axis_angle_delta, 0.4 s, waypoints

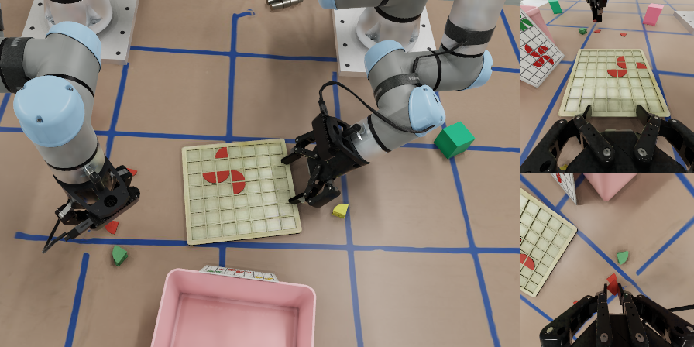R 522 -217 50, 0 0 -100, 69 -72 -1, 25. L 421 117 10, 9 -70 -71, -99 -14 0, 89. Camera 866 10 817, -50 6 -87, 0 100 7

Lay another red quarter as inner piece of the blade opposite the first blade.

right position: -6.7 12.3 -1.4; rotation: 0.02 0.00 1.00 5.2; gripper: 0.0
